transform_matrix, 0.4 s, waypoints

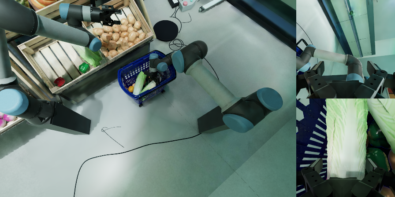R 385 -86 154, -52 1 -86, 57 75 -33, 85. L 499 121 822, 10 -97 -24, -19 -25 95, 85. Camera -221 -29 1475, 33 -1 -94, -1 -100 0
right matrix: -0.639 0.569 -0.518 0.385 0.659 0.752 0.013 -0.086 0.397 -0.333 -0.855 0.154; gripper: 0.085
left matrix: 0.977 -0.187 0.104 0.499 0.054 -0.255 -0.965 0.121 0.207 0.949 -0.239 0.822; gripper: 0.085

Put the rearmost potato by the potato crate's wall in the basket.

right matrix: -0.639 0.569 -0.518 0.404 0.660 0.752 0.012 -0.082 0.396 -0.334 -0.855 0.295
left matrix: 0.977 -0.188 0.104 0.499 0.053 -0.254 -0.966 0.121 0.207 0.949 -0.238 0.822
